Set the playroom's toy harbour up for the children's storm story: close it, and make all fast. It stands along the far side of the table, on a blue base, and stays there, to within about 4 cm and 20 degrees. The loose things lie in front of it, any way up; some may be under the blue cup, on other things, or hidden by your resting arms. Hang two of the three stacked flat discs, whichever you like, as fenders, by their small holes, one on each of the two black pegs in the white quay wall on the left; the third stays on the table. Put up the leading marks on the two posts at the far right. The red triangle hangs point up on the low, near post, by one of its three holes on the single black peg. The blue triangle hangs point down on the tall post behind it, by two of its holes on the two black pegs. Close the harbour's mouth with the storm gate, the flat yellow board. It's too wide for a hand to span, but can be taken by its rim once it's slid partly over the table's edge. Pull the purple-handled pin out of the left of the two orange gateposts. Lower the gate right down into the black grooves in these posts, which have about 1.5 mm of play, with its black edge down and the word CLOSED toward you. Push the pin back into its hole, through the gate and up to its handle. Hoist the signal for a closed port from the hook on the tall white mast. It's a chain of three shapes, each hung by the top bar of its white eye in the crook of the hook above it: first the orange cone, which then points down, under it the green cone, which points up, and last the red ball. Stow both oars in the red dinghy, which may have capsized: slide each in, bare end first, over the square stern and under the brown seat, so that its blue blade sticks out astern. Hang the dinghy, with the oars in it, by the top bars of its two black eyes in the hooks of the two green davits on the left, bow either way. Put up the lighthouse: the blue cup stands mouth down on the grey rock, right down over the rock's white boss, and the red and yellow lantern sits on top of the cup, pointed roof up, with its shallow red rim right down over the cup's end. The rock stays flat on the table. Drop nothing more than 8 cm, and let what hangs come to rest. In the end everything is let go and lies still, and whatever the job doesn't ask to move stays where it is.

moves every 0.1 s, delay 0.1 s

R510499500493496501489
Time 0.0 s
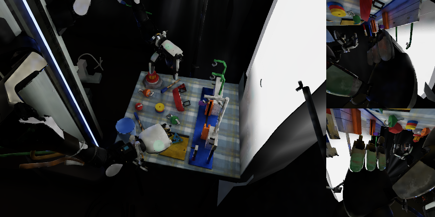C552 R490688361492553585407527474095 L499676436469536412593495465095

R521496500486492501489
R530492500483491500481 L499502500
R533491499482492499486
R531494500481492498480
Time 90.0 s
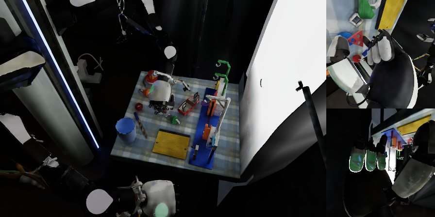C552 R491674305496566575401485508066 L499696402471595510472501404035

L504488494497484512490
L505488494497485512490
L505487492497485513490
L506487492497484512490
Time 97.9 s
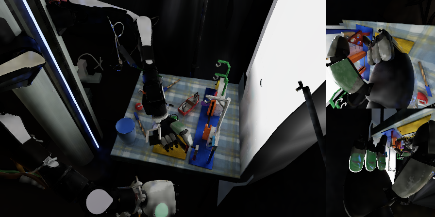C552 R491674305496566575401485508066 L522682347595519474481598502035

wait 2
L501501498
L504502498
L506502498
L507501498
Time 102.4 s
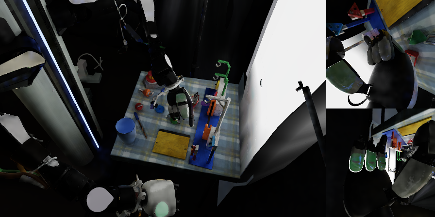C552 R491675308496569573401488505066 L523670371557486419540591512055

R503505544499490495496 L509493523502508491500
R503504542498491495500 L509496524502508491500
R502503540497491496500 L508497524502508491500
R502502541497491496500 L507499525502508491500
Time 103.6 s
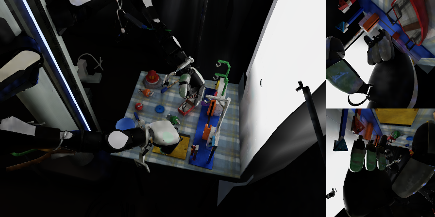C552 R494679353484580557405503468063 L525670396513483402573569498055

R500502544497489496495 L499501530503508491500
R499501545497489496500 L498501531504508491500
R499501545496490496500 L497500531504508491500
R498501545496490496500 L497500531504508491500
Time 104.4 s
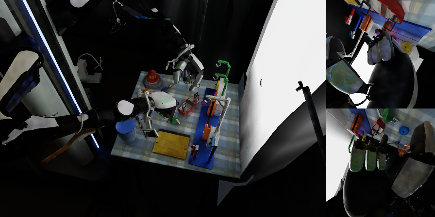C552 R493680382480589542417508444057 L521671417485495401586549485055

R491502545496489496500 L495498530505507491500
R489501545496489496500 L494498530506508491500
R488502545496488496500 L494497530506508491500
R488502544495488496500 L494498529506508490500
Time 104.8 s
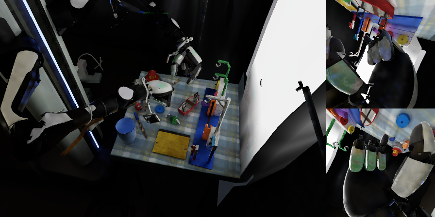C552 R490681395480592534425508435055 L518671425476503403589541479055

R487502544495488496500 L494498529507507490500
R485502545496489497500 L494495528506506491500
R485502545496489497500 L493495527506506491500
R486504545495488496500 L493495528507507490500
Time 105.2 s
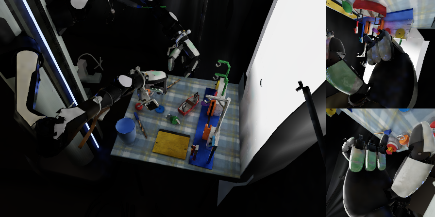C552 R486683409481595524435506424055 L516671435466516407591530472055

R486504545494487495500 L493495528507507490500
R485505541495488496500 L493495526506506491500
R486506535496489497500 L493495527506506491500
R490507527496491497500 L493494526507506491500
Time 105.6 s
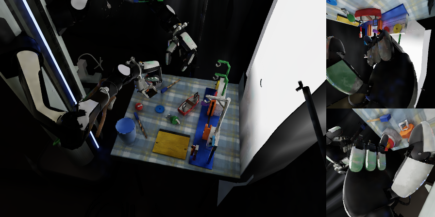C552 R482684424486598513449504414055 L512670446459531414591520464055

R492508521496493497500 L494494523506506492500
R495506512497496498500 L497496515504503494500
R497506507 L497497512503503496500
R500507502 L496497511503503496500
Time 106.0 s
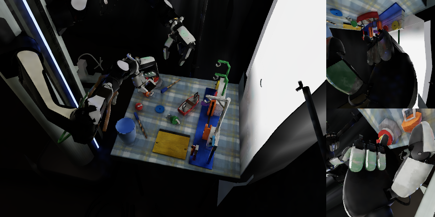C552 R479687429487599509455502411055 L511668452458540418591515460055

R501508500 L496497512504503496500
R500507500 L497497511503502497500
R500506501 L498497509502502497500
R500506500 L498498508502502497500
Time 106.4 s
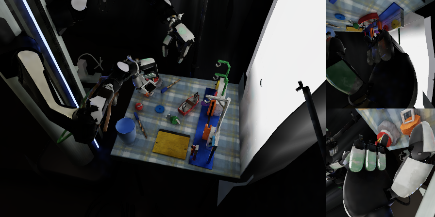C552 R479689430488599508455502411055 L509668456456545422589512457055

R500506500 L498498508503502497500
R500505500 L498498508502502497500
R500502501 L499498505
L499498502
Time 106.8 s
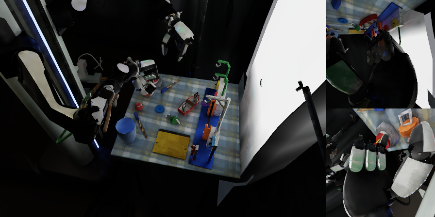C552 R479691429488599508455502411055 L509667458456549425588510454055

hold
hold
hold
R499507499
R498512498499500500500
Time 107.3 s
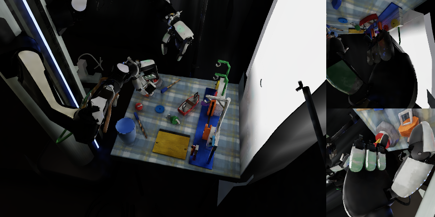C552 R479692430488599508455502411055 L508667459456549425589510455055

R497515497
R497512499
R498510499499500500500
R499509500
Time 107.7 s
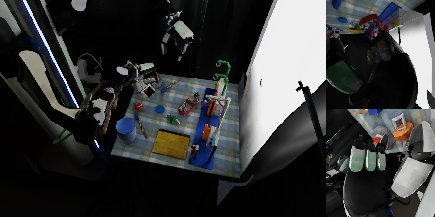C552 R479696429488599507455501411055 L508667459456549425589510455055

R499508500
R500508500
R500508500
R500505500
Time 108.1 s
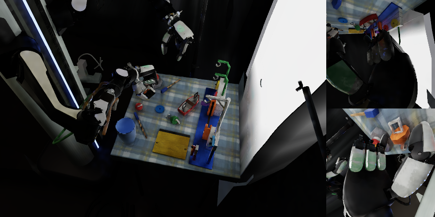C552 R479699429488599507454501411055 L508667459456549425589510455055

R499502500
R499501500500500500467
R499501500500500500467
R499500500500500500477
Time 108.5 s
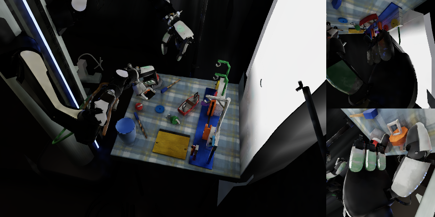C552 R479700429488599507454501411035 L508667459456549425589510455055

R499500500500500500489
R499500500500500500489
R500500500500500500489
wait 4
R500489500
R500477500
R505470494499498495490
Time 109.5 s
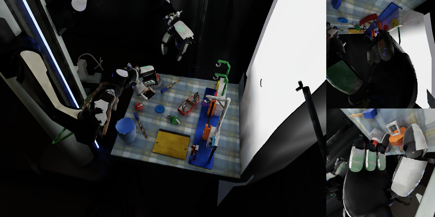C552 R478698429487599506455500411035 L508667459456549425589510455055

R513469486498495490490
R521471471497494486490
R527470461496494484490
R528473459496496484490
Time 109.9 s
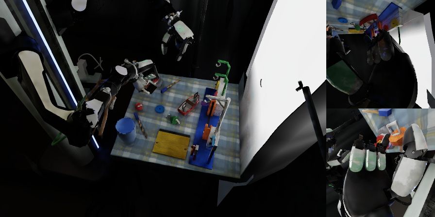C552 R484686422506600501466503406035 L508667459456549425589510455055

R525477462497499487490
R521479467497499488490
R522476465497498486490
R525473461496498483490
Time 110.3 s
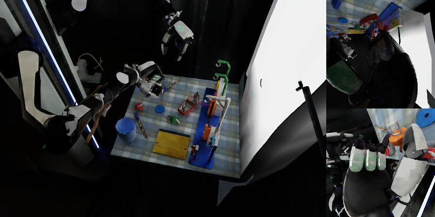C552 R493678410524597497471505404035 L508667459456549425589510455055

R527472457495499482490
R528471456494500481490
R527471458494500481490
R527472458494501481490
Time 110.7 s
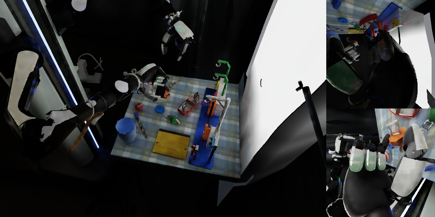C552 R503667397548587492476504403035 L508667459456549425589510455055

R525474459495502481490
R523476460496503482490
R521480461496504485490
R522478463495503483490
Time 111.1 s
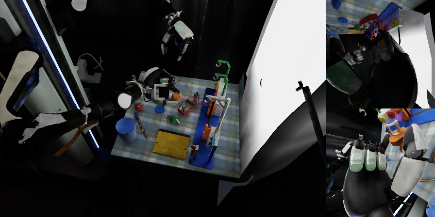C552 R512657384569571486477503403035 L508667459456549425589510455055

R522476465494502482490
R522477466495503482490
R522478469494503482490
R521481472495503484490
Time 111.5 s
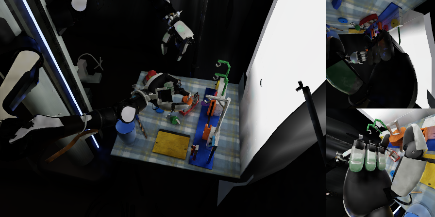C552 R519649375584551480476501403035 L508667459456549425589510455055

R518485480496502487490
R515489486497501489490
R511493494499500494490
R508496497
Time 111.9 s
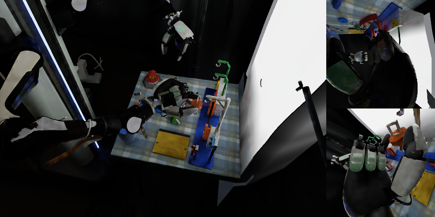C552 R525643367590535475473499404035 L508667459456549425589510455055

R507495498
R508493498
R507493498
R504495498
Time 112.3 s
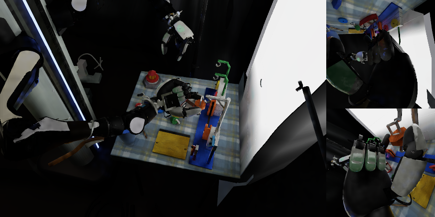C552 R528642366590535475474500404035 L508667459456549425589510455055

R502497499
R501498500
R501498500
R501498500
hold
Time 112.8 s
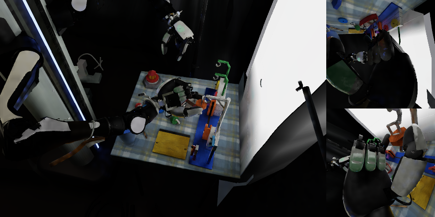C552 R529642366591535475474500404035 L508667459456549425589510455055

hold
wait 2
R503500498
R506500497
R505499498
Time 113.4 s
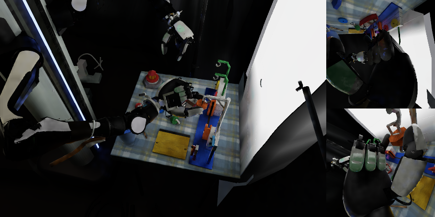C552 R529642366590535475473500404035 L508667459456549425589510455055

R505500499
R506501499
R505502499
R503503500
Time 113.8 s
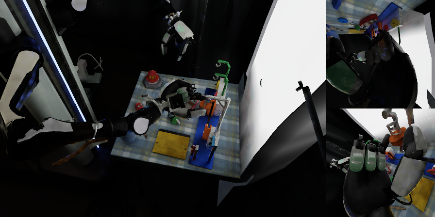C552 R532642365590535475473500404035 L508667459456549425589510455055

R501506501
R500506501
R500505500
R500502501
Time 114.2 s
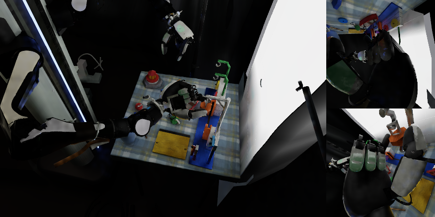C552 R532643365591534475473500404035 L508667459456549425589510455055

hold
hold
hold
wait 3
R500500500500500500532
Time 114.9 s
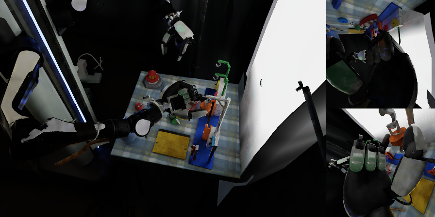C552 R532644365591534475474500404035 L508667459456549425589510455055

R500500500500500500532
R500500500500500500523
R500501500500500500513
R500500499500500500509
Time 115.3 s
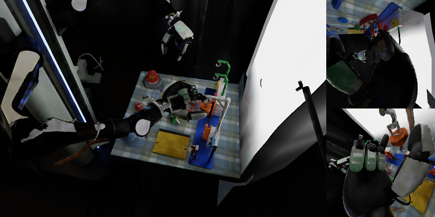C552 R532644365591534475474500404053 L508667459456549425589510455056

R500500499500500500506
R500500500500500500505
R500500500500500500505
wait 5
R489496503
R477492506
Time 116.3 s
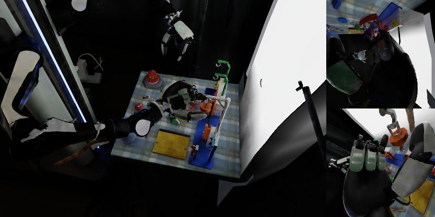C552 R532643365591534475473500404056 L508667459456549425589510455056

R475494508503500504500
R479498505506500509500
R486504502509501513500
R489504503510501513500
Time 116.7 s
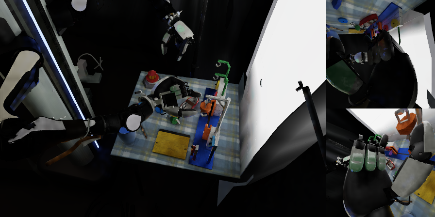C552 R524644368586546479473505404056 L508667459456549425589510455056

R491509504510501514500
R493511505510501514500
R495513505510501515500
R495513505510501515500
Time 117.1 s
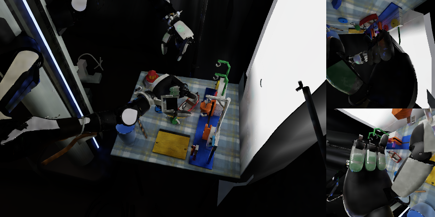C552 R521650370572568487470514406056 L508667459456549425589510455056

R496513505510501514500
R496514506510502514500
R497515506510502514500
R498515506510502515500
